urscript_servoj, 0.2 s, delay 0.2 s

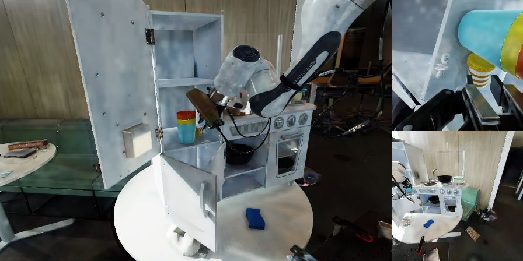R joints 2 2 9 -131 -65 172 149, 624 178 -8, 68 1 -73, 71 23 66, 28. Camera -43 549 218, 85 -43 -31, -46 -89 -3
servoj([0.0435, 0.0366, 0.1651, -2.2840, -1.1427, 2.9960, 2.6062])
rq_move(174)

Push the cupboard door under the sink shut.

servoj([0.1356, -0.0735, 0.1712, -2.4253, -0.7201, 2.9027, 2.0759])
rq_move(220)
